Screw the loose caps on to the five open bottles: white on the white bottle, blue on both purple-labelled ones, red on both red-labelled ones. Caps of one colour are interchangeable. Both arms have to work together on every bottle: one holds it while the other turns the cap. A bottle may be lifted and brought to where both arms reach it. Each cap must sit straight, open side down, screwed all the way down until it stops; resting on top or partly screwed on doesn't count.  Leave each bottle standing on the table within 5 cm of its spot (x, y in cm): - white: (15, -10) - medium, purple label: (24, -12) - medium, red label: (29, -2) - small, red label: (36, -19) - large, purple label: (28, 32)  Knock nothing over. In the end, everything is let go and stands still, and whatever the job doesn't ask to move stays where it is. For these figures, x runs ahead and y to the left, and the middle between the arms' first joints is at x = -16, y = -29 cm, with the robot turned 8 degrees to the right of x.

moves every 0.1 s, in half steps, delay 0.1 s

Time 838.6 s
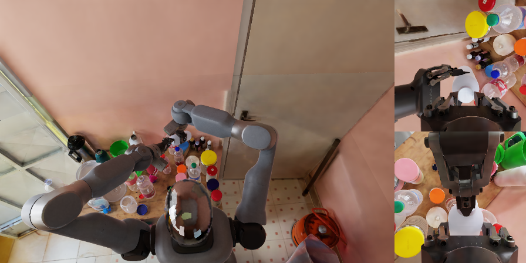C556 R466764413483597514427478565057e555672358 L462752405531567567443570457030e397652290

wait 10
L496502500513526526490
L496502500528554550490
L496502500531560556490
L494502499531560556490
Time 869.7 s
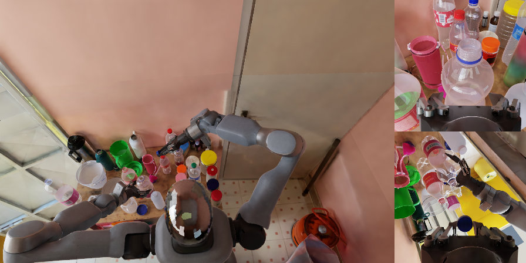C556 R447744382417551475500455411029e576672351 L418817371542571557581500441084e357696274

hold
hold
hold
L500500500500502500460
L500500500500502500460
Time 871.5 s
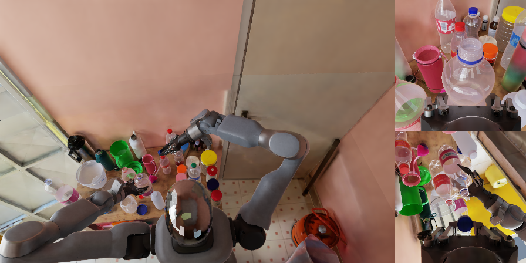C556 R449744383420557482498467406029e577669347 L418807371540572557581502441066e363686270

R512502503519500491490 L502436501502500505490
R513498501524500491490 L502424505504502506490
R506498501515500496490 L505450502
R507500499513500495490 L500450504503500503490e536462479
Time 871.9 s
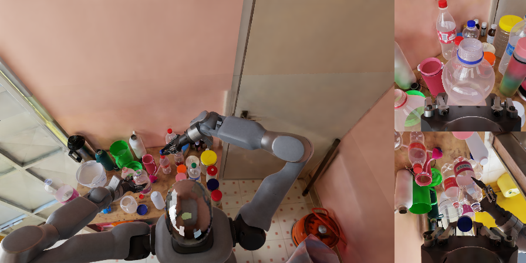C556 R451744384423563490496480402029e578665342 L418795371539573557580504440066e370677265

R513502506519500491490 L501436503502500505490e548452471
R513498501521500492490 L500424504503502508490
R508500502513500495490 L503452503
R509502500514500493490 L504452511506504507490
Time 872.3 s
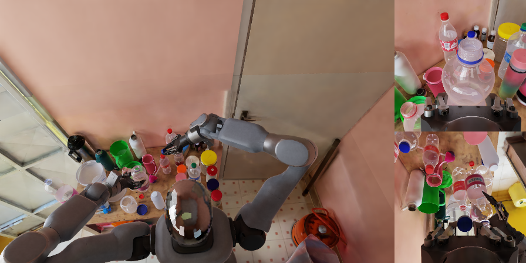C556 R453744385426567498495492400029e579662338 L418783371536574557580507440066e379669259

R511500505521500492490 L509438513504506511490
R511498501523500493490 L507424519505506513490
R507502499513500495490 L505454513505504509490
R513502500519500493490 L512474532508510517490
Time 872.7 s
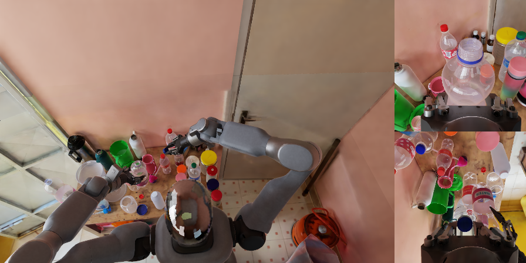C556 R455743386429570508495506400029e580659333 L420772373533575557577513438066e384665255

R519502507530500487490 L526480549508518526490
R519498502534498487490 L534492560508522530490
R519502502534500487490 L533506562508522530490
R522504501534500487490 L534514560509524528490
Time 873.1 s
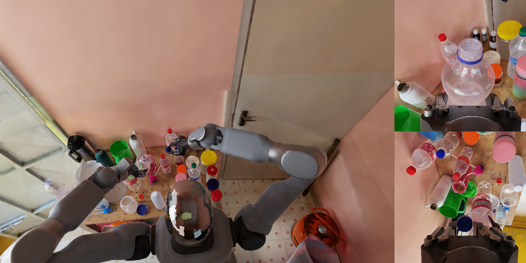C556 R459743388434572524496528404029e580656326 L425769383526577558565530430066e384662265

R522504501535500485490 L532514559509524528490
R512504497519500491490 L531516558506522529490
R503506493 L530516560508522530490
L528512555507522527490e525486584
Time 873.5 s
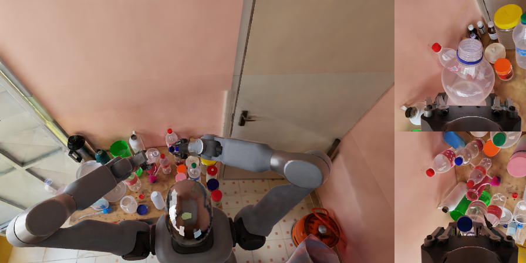C556 R462743388439570537498546411029e580653320 L431772394519579559544546423066e387658284

L526510545505518522490e524492568
L521506540506514516490
L520496523506510511490
L521486512503506508490
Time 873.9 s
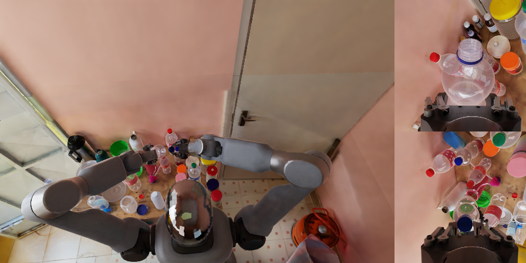C556 R462743388439570537498546411029e579653320 L436774402514579559527555421066e392655297

L520484505502504505490
L515486505503504503490
L513488506
L513488506503502503490
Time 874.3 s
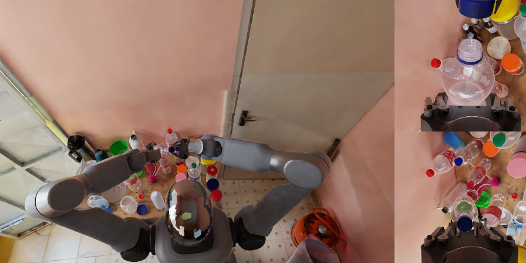C556 R462743388440570537498546411029e579653320 L440772403513579560523556421066e395654298

L511488505503504503490
L511488505
L512490503501502503490
L509492504
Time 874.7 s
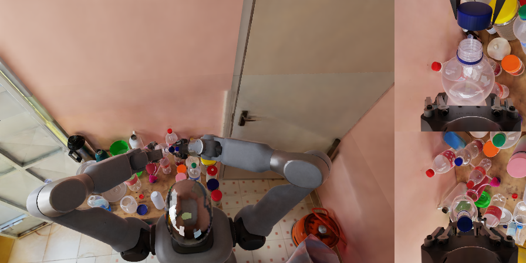C556 R462743388440570537498546411029e579653320 L441771403512579560520557420066e397653298

L505494504
L500496504
L500496504
L501496503
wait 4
R496504505
R494510508
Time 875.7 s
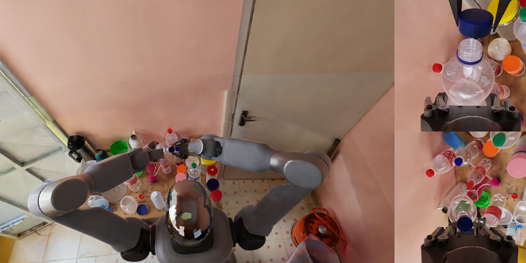C556 R462743388440570537498546411029e579653320 L442770404512579560520558421066e398652298

R492510507
R493508506
R493508506498498499490
R493508506
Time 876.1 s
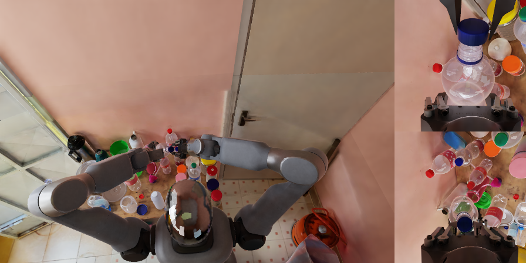C556 R461745390440571537498545411029e577653322 L442770404512579560520558421066e398652298

R492506507
R496504505
hold
hold
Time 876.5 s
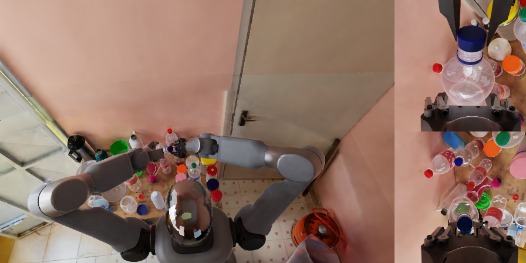C556 R460747391440571536499545411029e576653324 L442770404512579560520558421066e398652298

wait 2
R497502501
R495506502
R494508504
R492508503
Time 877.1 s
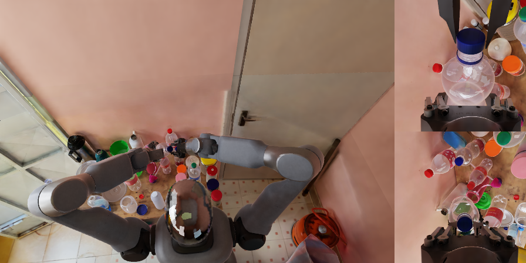C556 R459747391440571536499545411029e575653325 L442770404512579560520558421066e398652298

R491508505
R491508505
R494508504 L504498502
R497508501 L506498501
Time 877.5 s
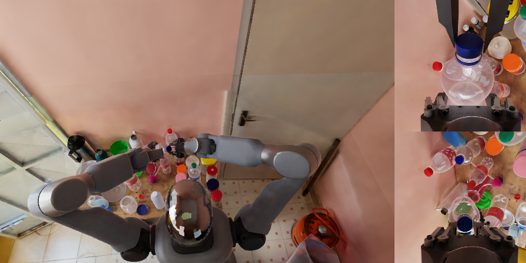C556 R458748392440571537499545411029e573653327 L441771404511579560520558421066e398652298

R500508500 L508498502
R500506500 L509498500
R503506499 L509498500
R503506499 L508496502
R501506498 L508496502
R501506498 L509498500
R503506499 L507498499
R503506499 L506498501
R503506499 L506498501
R503506499 L506498501
R503506499 L506498501
R503506499 L506498501
R503506499470534517490 L506498501
R503506499443568533490 L506498501
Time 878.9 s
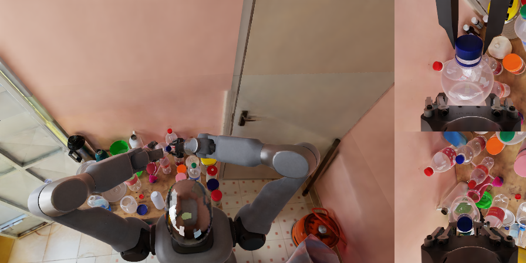C556 R457749392439571537493541409029e573654327 L441771404511579560520558421065e398652298

R501506498434574538490 L506498501
R501506498434574538490 L504498500
R503506499462542520490 L504498500
R501504498492508503490 L504498500
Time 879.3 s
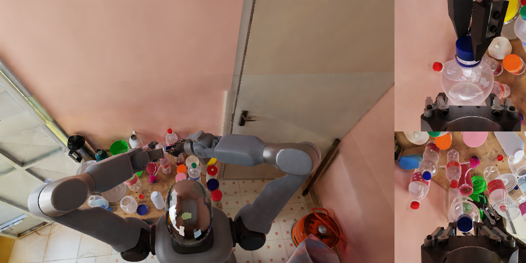C556 R458749392440571536442493419029e577656330 L441770404511579560520558421064e398652298

R501504498
R501504498
R501504498
R501504498
R501504498
R501504498
R501504498
R501504498
R501504498
R501504498
R501504498
R501504498470534517490
R501504498443566533490
R501504498437574537490
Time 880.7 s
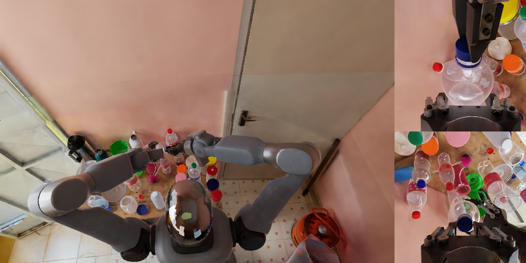C556 R458749392440571536429474434029e577657331 L442770404512579560520558421064e398652298

R501504498436576539490
R500504500464542521490e514518517
R501504498491508505490e510512511 L496502498
L496502500
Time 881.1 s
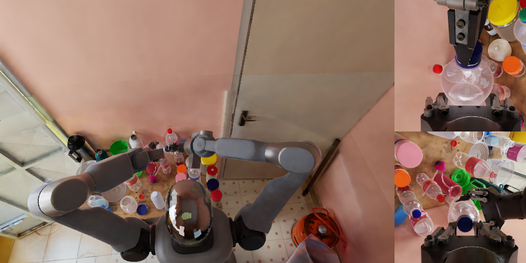C556 R458750391440571536420443480029e579659333 L443770404512579560519558421064e398652298

L496502500
L496502500
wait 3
R500502500471534515490
R500502500443566533490
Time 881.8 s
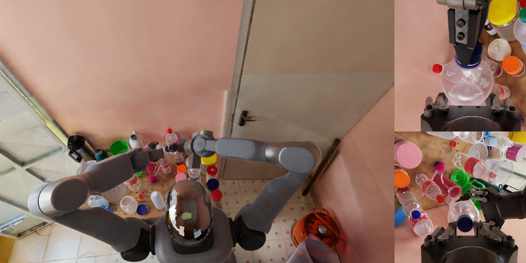C556 R458750391439571536421439487029e580660334 L443770404512579560519558421064e398652298

R501500498436574539490
R501500498436576539490
R500500500464542521490
R499500497494506504490e508514510
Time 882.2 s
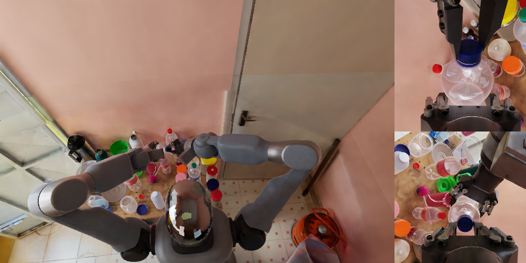C556 R457750391440571536449430551029e583665337 L443770404512579560519558421064e398652298

Re506508505
hold
hold
hold
